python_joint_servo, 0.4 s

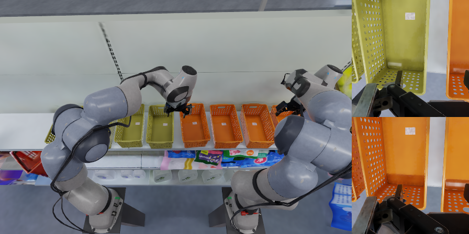R joints -17 -3 -17 -125 7 113 143, 412 -623 226, -6 20 -98, -2 -98 -19, 88. L joints -32 14 -14 -103 8 106 129, 416 -18 227, -6 19 -98, 1 -98 -19, 88. Camera -154 -42 1139, 53 2 -85, 0 -100 -2
right.servo_j([-0.302, -0.045, -0.292, -2.185, 0.119, 1.975, 2.501])
right.gripper.move(0.088)
left.servo_j([-0.566, 0.251, -0.250, -1.805, 0.148, 1.855, 2.257])
left.gripper.move(0.088)

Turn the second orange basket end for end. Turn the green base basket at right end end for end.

finish()
